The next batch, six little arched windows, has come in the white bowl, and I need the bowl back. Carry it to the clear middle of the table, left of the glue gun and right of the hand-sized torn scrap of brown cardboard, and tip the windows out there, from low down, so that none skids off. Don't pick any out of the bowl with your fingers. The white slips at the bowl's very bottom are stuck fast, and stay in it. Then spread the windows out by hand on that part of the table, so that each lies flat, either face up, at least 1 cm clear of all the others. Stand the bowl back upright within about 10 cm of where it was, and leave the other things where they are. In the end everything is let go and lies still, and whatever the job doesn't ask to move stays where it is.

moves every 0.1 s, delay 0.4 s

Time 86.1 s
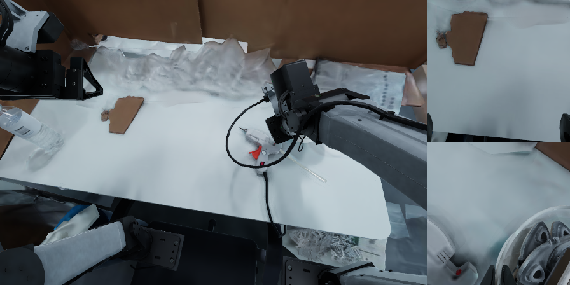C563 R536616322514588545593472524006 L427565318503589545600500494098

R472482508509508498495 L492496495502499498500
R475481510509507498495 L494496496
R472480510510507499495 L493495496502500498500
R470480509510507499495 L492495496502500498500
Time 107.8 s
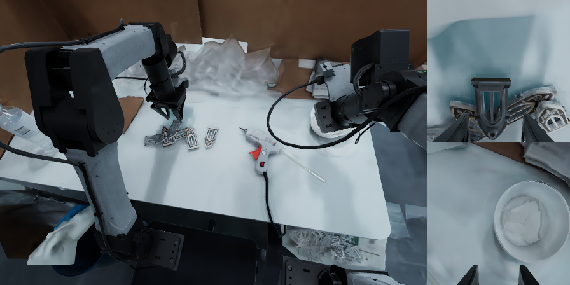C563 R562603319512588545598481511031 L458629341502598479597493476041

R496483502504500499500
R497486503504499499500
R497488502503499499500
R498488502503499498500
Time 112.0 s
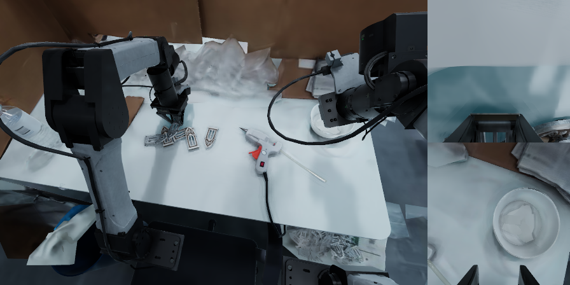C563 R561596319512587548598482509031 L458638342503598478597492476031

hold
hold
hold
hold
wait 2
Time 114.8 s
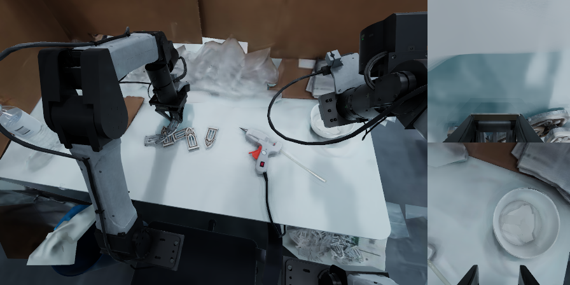C563 R561596319512587548598482509031 L458634344503598480597492476031

L471498522507503501490
L473500521507503501490
L479500518506503501490
L484506514505503501490
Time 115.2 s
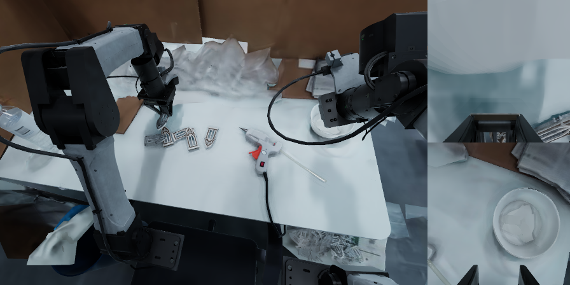C563 R561596319512587548598482509031 L447632349502599487597495477031

L487510512504502501490
L488512508503502501490
L489514503
L492515499499501500490
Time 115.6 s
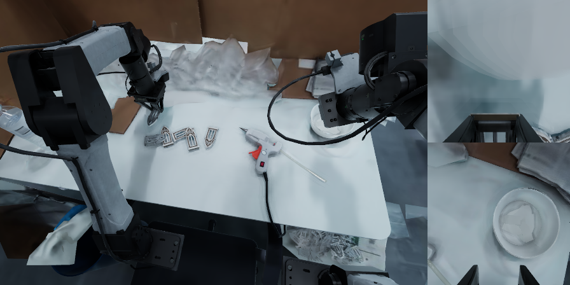C563 R561596319512587548598482509031 L441631354501600493597497476031

L495516498500501500490
L497517496
L497515496
L497510498500501500490
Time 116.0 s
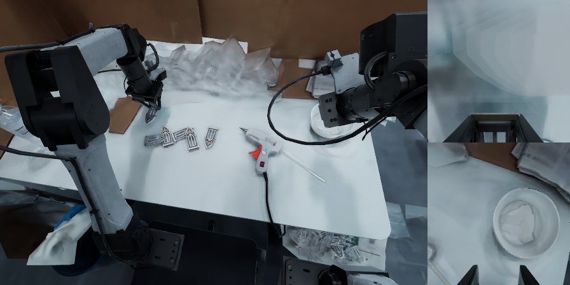C563 R561596319512587548598482509031 L438632357500600498597499475031

L497507498
L497505498
L497502500
L497502500
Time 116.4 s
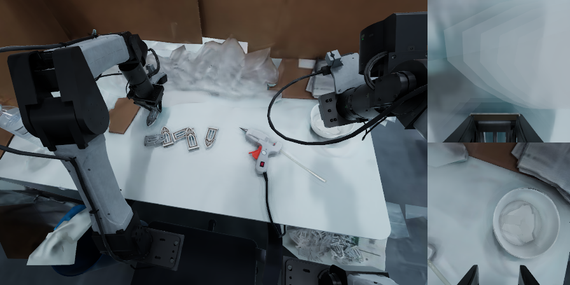C563 R561596319512587548598482509031 L438637356500600499597499475031

L497502500
L497501500
hold
hold
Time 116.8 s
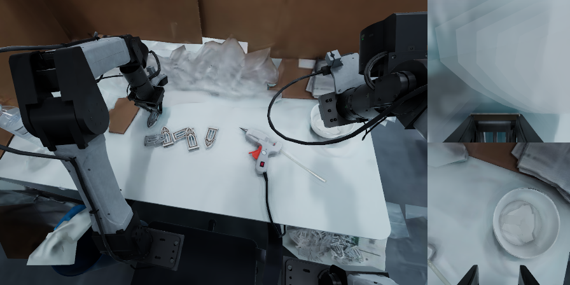C563 R561596319512587548598482509031 L438638356500600498597499475031

hold
hold
L500501500500500500519
L500501500500500500519
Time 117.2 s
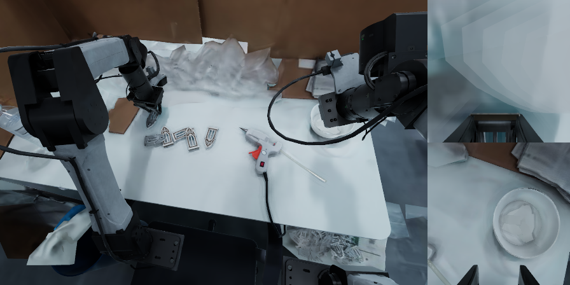C563 R561596319512587548598482509031 L437638355500600498597499474031

L500501500500500500512
hold
hold
hold
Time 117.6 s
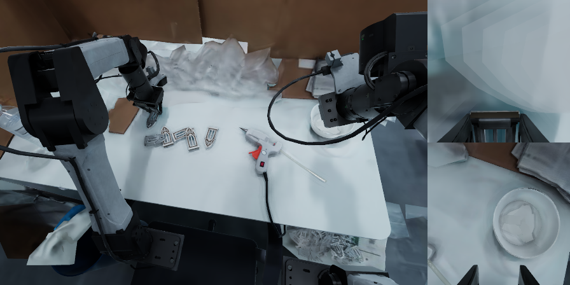C563 R561596319512587548598482509031 L437638355500600498597499474048

L500495503
L500489506
L500485506501502500500
L500485505502504500500
L499487497501510499500
L499485494502514499500
L499486488503519498500
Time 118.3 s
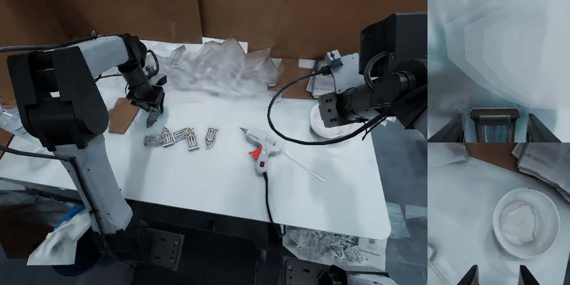C563 R561596319512587548598482509031 L437635356500600499596499473048

L500489482503523497500
L499494480502525497500
L500496480502526496500
L501496481502527495500
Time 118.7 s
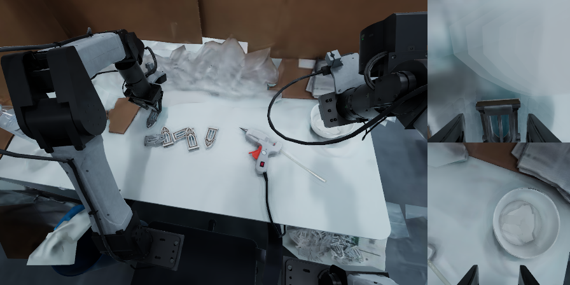C563 R561596319512587548598482509032 L437633354500600499593499463048

L502496481503527495500
L502496481503527494500
L502496480503526494500
L501496481503526494500
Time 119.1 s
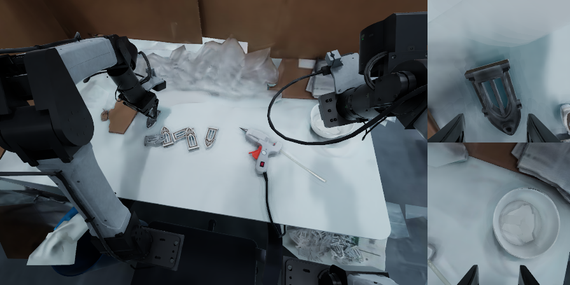C563 R561596319512587548598482509032 L435632347501600500582499442048

L501496481503526494500
L501496481503526494500
L501497481503527494500
L503497482503527494500
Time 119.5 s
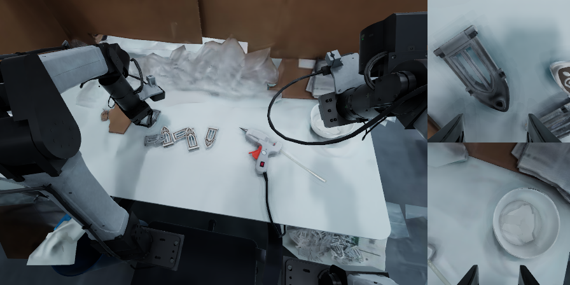C563 R561596319512587548598482509032 L434631338504600501563498422048

L505497482503527494500
L507498489503520494500
L510498490503520494500
L511498491503519494500
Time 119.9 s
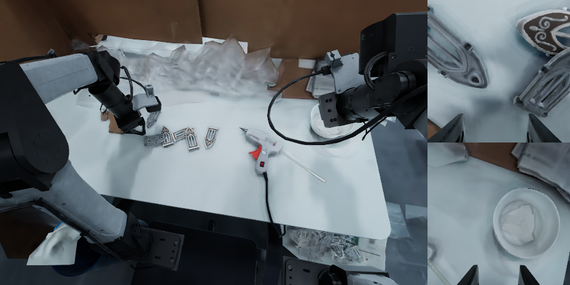C563 R561596319512587548598482509032 L432630332507600501545498411048

L512498490502518494500
L513498493502515495500
L514499494501513495500
L516499495501512495500
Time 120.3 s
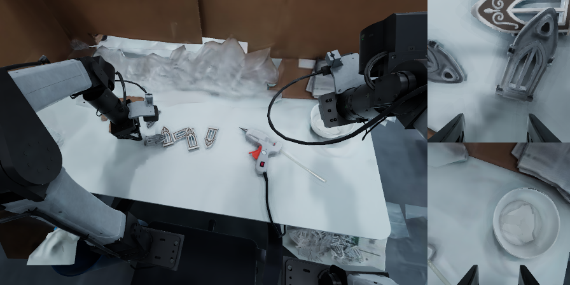C563 R561596319512587548598482509032 L433630327510600501526498403048

L517498495501512495500
L517498495501510495500
L516498497501508495500
L514499498500505496500
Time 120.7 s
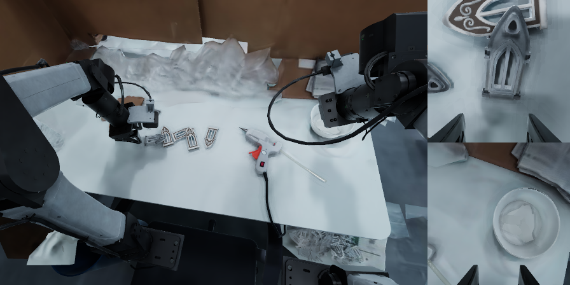C563 R561596319512587548598482509032 L434630325511599500513499401048

L512500499500503496500
L512500499500502496500
L511500498500502496500
L511500498500502496500
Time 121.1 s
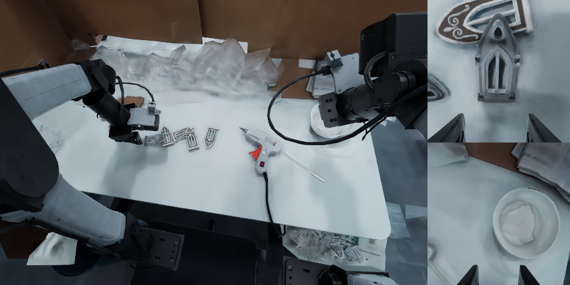C563 R561596319512587548598482509032 L435629324511599501506500400048

L509499499500502496500
L506499500
L503499501
L502499501
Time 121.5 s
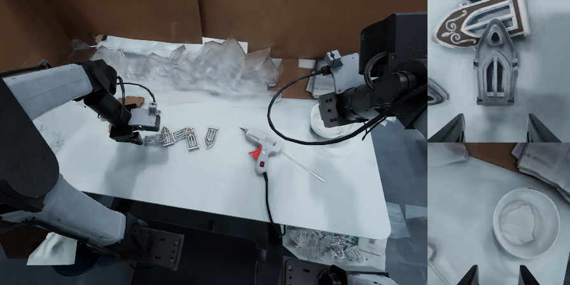C563 R561596319512587548598482509032 L437629323513599500505500400048

hold
hold
hold
hold
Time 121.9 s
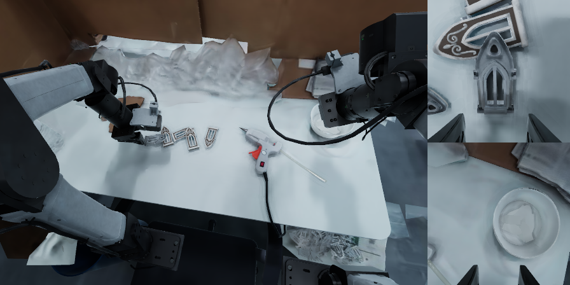C563 R561596319512587548598482509032 L438629323515599501504500400048

L501502501
L502505501500499501500
L503509501
L503513499
L502512497498497500500
L501512496497497500500
L501513497497497500500
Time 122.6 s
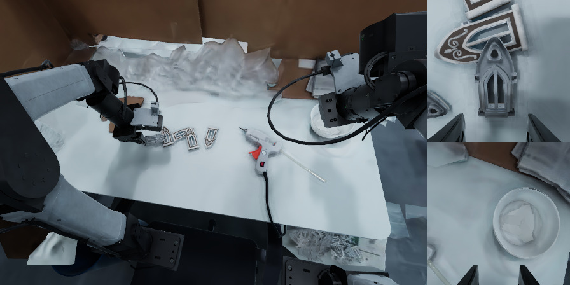C563 R561596319512587548598482509032 L439630324515599502502502400048

L502515497497497500500
L502517496496498500500
L501518495496498500500
L501516495495498500500
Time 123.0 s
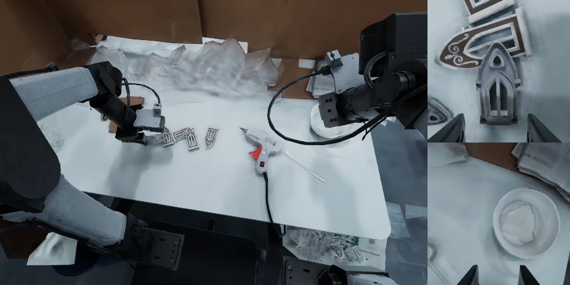C563 R561596319512587548598482509032 L440631324515599503503502400048

L500514495495497500500
L500512496496497500500
L499511496496497500500
L500511495496498500500
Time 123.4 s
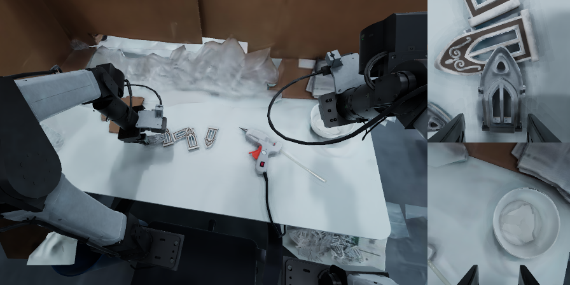C563 R561596319512587548598482509032 L440633325515599503503503400048

L500511495496498500500
L499509496496498500500
L499505498
L499502499
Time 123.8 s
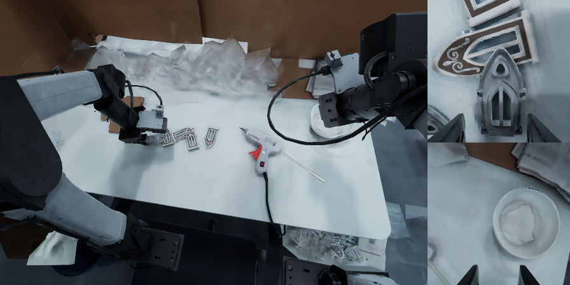C563 R561596319512587548598482509032 L440634324515599503503502400048

hold
hold
L499499500500500501473
L499499501500500501473
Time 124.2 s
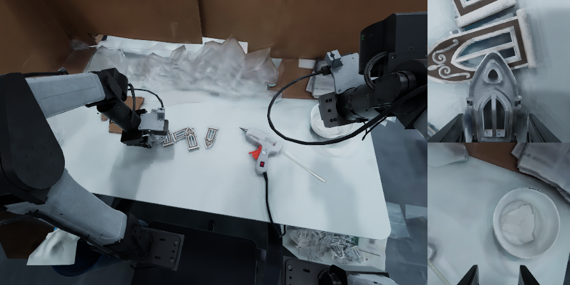C563 R561596319512587548598482509032 L441636324516599500505499400048

L499499501501500501486
L499499501501500501491
L499499500500501501491
L499499500500501500491
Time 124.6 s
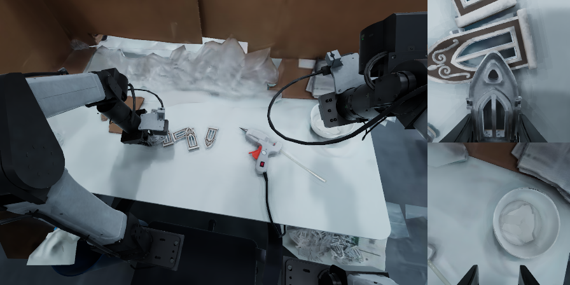C563 R561596319512587548598482509032 L441636324515599500505499400031

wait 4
L499493504
L499488507
L501485504501500502490
L503485500502500503490
L508486486501500505490
L511485476502499506490
L513491466501498507490
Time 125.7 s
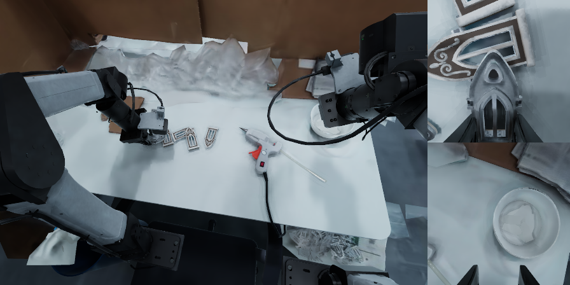C563 R561596319512587548598482509032 L440634324515599499505498400031

L511498466499497506490
L509502471499497506490
L505502481500496504490
L503503485500497504490
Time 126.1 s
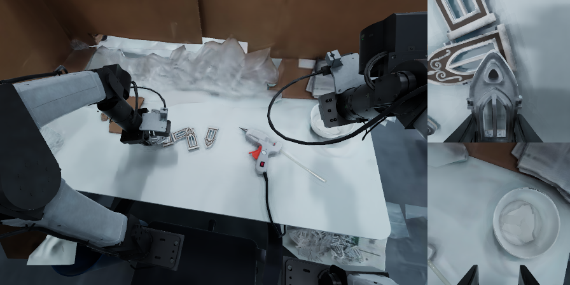C563 R561596319512587548598482509032 L444631318510600500502500400031

L502504488501497504490
L503505487501497504490
L502504489501497503490
L501502492501497502490
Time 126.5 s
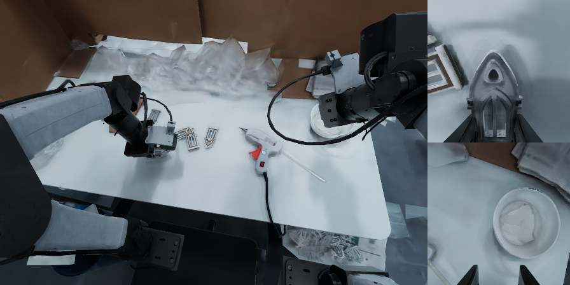C563 R561596319512587548598482509032 L446633310505600498503498400031

L501503494501498502490
L501505495501498502490
L500507495501498502490
L500506496
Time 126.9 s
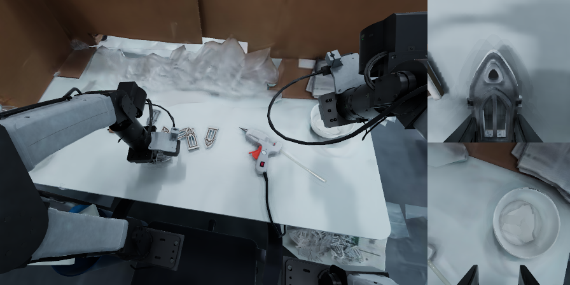C563 R561596319512587548598482509032 L447635307502600498503498400031

L500503496
L500501497
L500501497
L500500497
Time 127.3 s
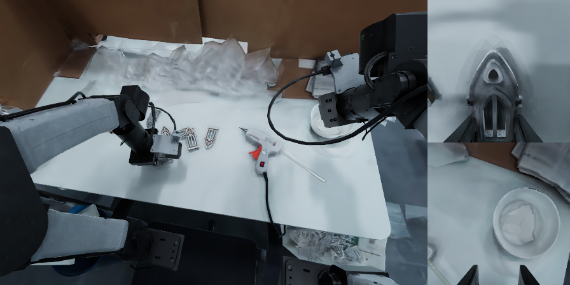C563 R561596319512587548598482509032 L447637306500600498503498400031

L500500497
hold
hold
hold
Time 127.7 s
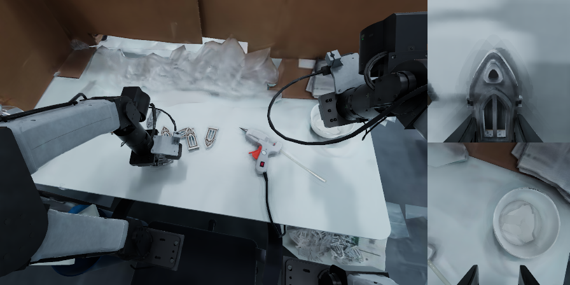C563 R561596319512587548598482509032 L447637306500600498504498400031

hold
hold
hold
L500500500500500500519
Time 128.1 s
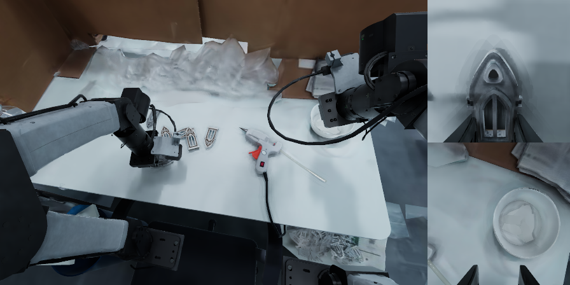C563 R561596319512587548598482509032 L447637305499600498505498400031

L500500500500500500519
L500500500500500500512
hold
hold
